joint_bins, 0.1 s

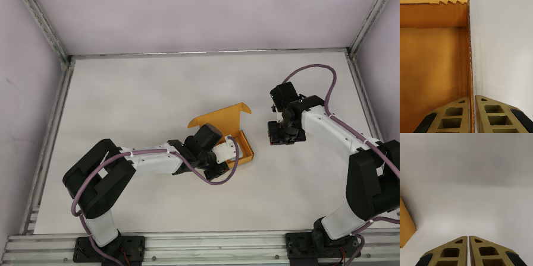R joints 19 92 64 -51 3 15, 303 -213 83, 19 1 -98, 4 -100 0, 0. L joints -49 102 54 -7 14 16, 240 -39 37, 17 -57 -80, -94 -33 4, 2. Camera -141 21 943, 49 2 -87, -1 -100 -3

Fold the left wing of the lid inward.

128 128 128 128 128 128 0 130 127 127 126 133 136 0
